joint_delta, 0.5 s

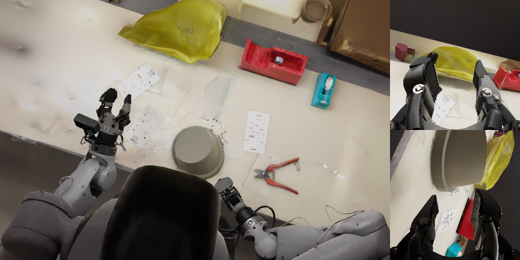R joints -8 -42 -73 -118 -142 36 52, 207 -114 67, 55 71 -44, 26 36 90, 48. L joints 115 -72 -75 -103 61 5 43, 360 246 204, 97 -1 26, -9 -95 29, 44. Camera 181 -34 1454, 12 4 -99, 30 -95 0

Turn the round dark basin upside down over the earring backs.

R570557450437484481478513 L500500500500500500500501
